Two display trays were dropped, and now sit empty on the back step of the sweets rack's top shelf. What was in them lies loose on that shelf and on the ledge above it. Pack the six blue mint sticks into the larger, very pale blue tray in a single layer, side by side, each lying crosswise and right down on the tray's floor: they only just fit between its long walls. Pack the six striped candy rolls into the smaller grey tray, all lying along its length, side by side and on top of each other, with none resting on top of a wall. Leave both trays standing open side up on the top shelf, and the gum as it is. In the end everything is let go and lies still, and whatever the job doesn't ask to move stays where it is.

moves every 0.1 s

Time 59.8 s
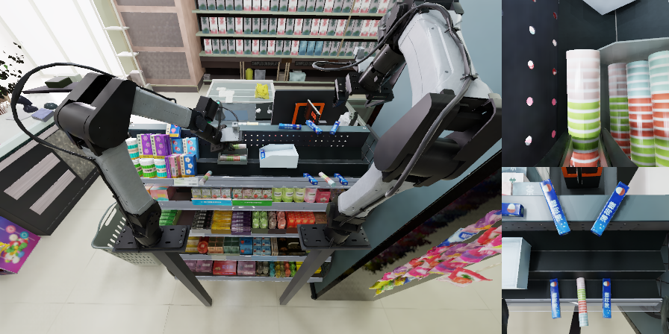C545 R578559381501588547600500499098 L485614396557574535497545411017

L497513496
L497512496497500500504
L497512496497500500514
L497512496497500500509
L496512496497500501505
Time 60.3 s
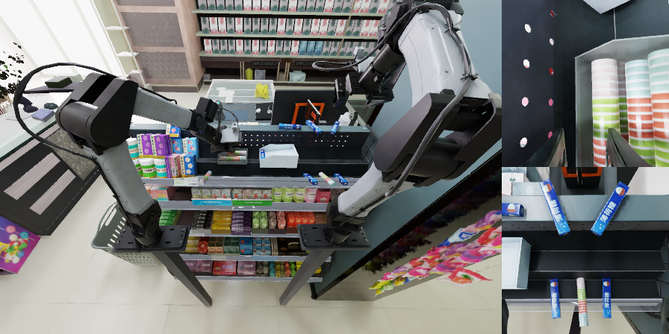C545 R578559381501588547600500499098 L485615396557574535497544410027

L497509496
L498506497
L498504498
L498502499
L498492498
L498482496
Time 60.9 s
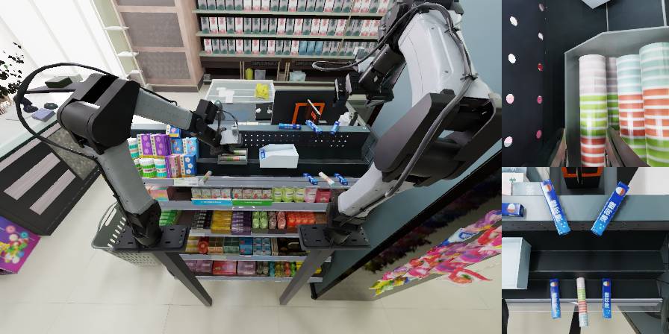C545 R578559381501588547600500499098 L484617395557576533497542409026

L495476492497490503500
L492469491496480505500
L485467486492463508500
L480471479487450510500
L471481472481438510508
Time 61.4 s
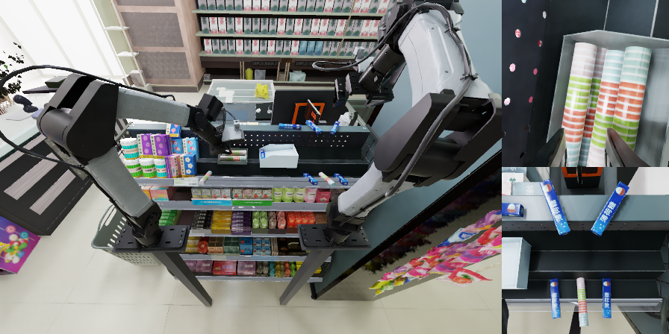C545 R578559381501588547600500499098 L481611388539584538521532408027

L462489468477430510508
L456494464474426508514
L453496460473425505509
L453500456472427501505
L455505453472430499500
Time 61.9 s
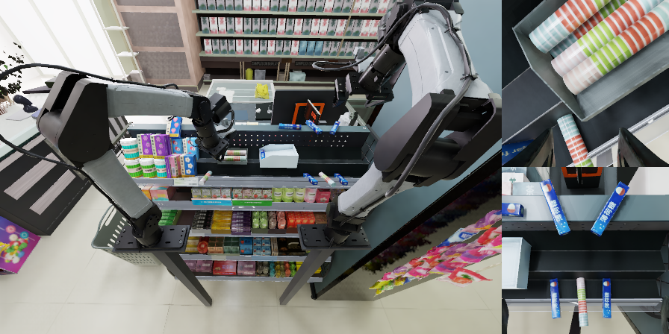C545 R578559381501588547600500499098 L470611375506597524584508446042

L460504456478444498500
L466501461484457497500
L478498470490474498500
L488494480495485499500
L495492490499492500500
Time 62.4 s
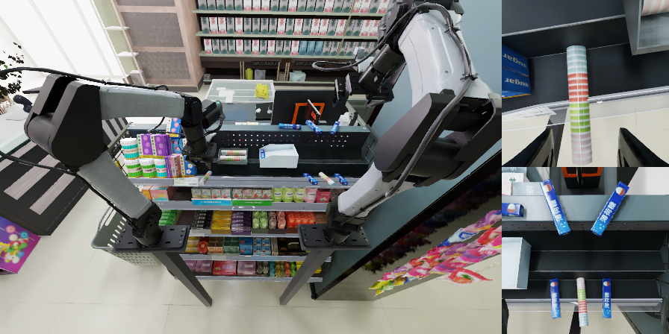C545 R578559381501588547600500499098 L462613366503600508599499484042

L495494493499495501500
L495494493500497501500
L495494494
L495494495
L496496497
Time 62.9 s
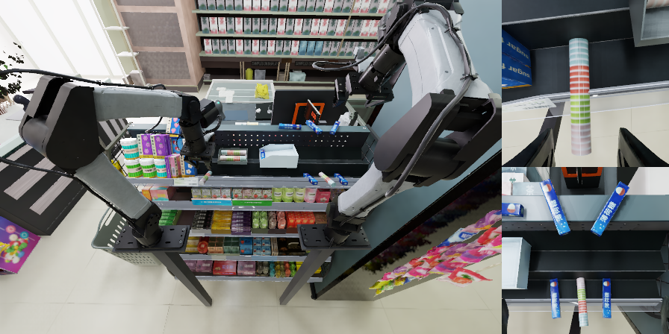C545 R578559381501588547600500499098 L461611365503600508599498487042

L497499498
hold
hold
hold
hold
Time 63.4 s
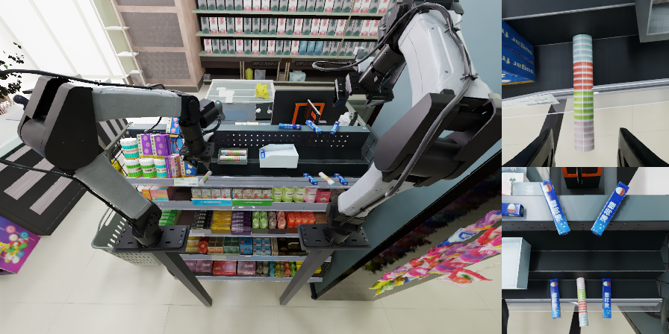C545 R578559381501588547600500499098 L460611364502600508599499488042

hold
hold
hold
L501509502
L501519502
L501528503
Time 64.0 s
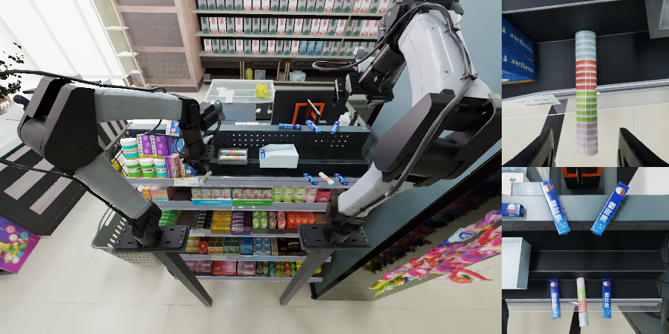C545 R578559381501588547600500499098 L460614363501600507599500488042

L502533506
L504531509
L504528511
L505521511
L504517510
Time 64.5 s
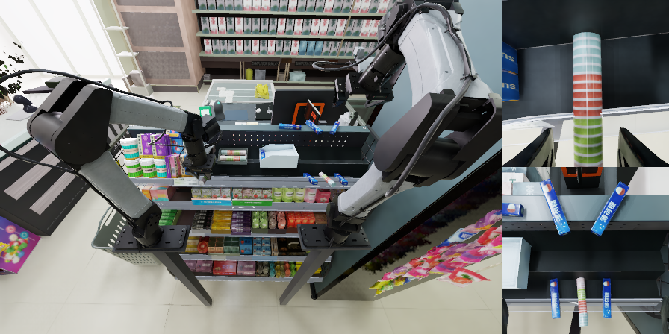C545 R578559381501588547600500499098 L460624364501600507599500488042

L503514509
L502512507
L501509506
L500507504
L500506504
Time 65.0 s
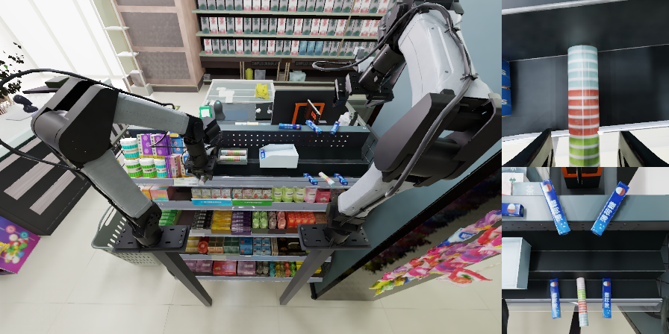C545 R578559381501588547600500499098 L460626365502600509599499488042

L500506503
L500506502498501501488
L499506502498501501488
L500504502499501501493
L501501503
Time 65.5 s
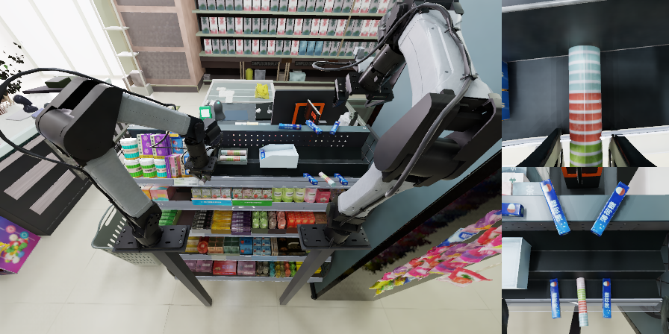C545 R578559381501588547600500499098 L460627365501600507599500488031

L501501503
L501501503
L501501503500500500479
L501501503500500500479
L501501502500500500489
L501501502500500500493
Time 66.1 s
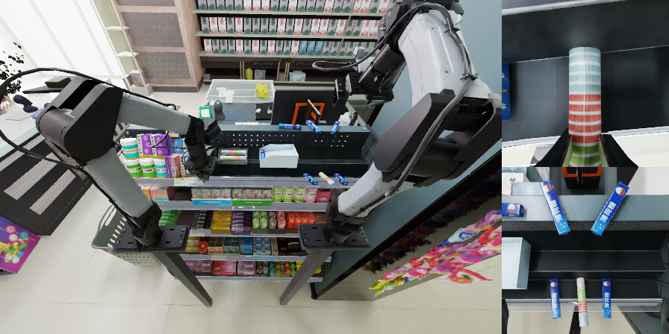C545 R578559381501588547600500499098 L460627365501600508599500488017

L501501502500500500493
L501501502500500500493
L501490497500500500483
L501479492
L496458491505507500490
L490439492510514500490
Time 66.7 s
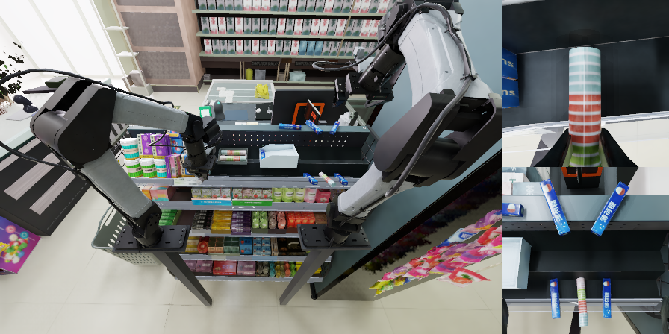C545 R578559381501588547600500499098 L459623364501600509599500485017

L496431506516525498490
L502435517518534499490
L518453528519546498490
L531466534521555495490
L547478538521563489490
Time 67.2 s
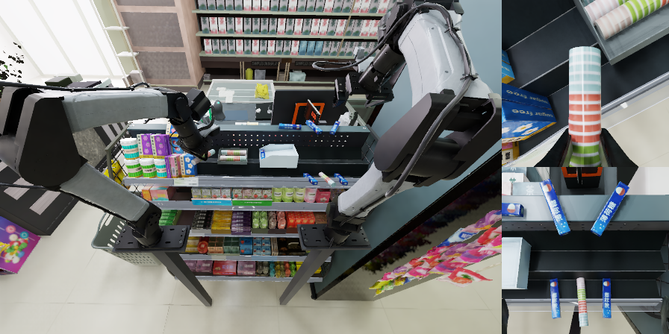C545 R578559381501588547600500499098 L462605371514595527582504443017

L562484543522568483490
L571486545520570479490
L575485544518570475490
L573472539515561475490
L569462532513551476490
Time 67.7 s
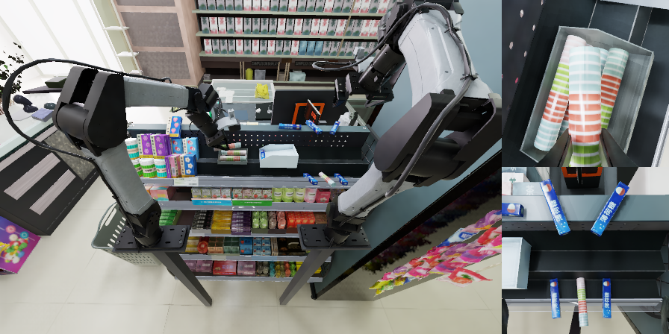C545 R578559381501588547600500499098 L482606389549586514522503403017

L541478514510536481490
L514502498505524486490
L499514487501514491490
L497513489500509493490
L504502494501506493490
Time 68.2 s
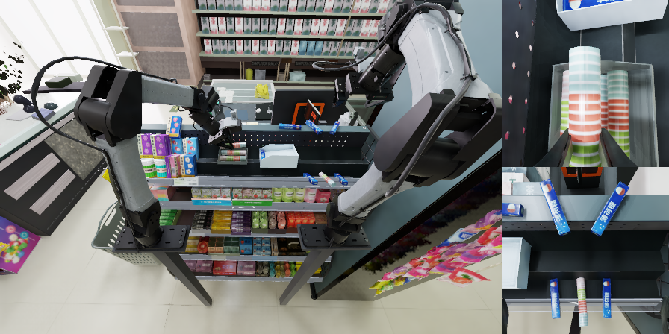C545 R578559381501588547600500499098 L485609391559581505500506400017

L508494497502505493490
L509492497501504494490
L508493496500503494490
L508493496500503494490
L508493496499502494490
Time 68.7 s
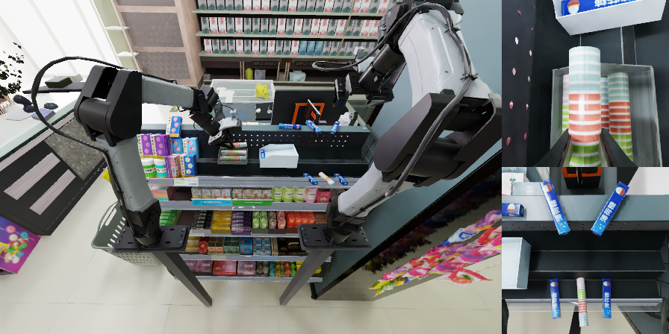C545 R578559381501588547600500499098 L485608391561579505498508400017

L506494496499502495490
L504495497499501497490
L502497498
L501498499
hold
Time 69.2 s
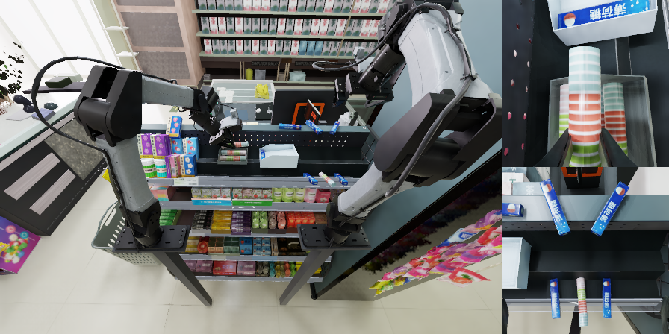C545 R578559381501588547600500499098 L487607390564577503497507400017

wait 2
L497502500
L494505500
L493508501
L493510502
L494509503
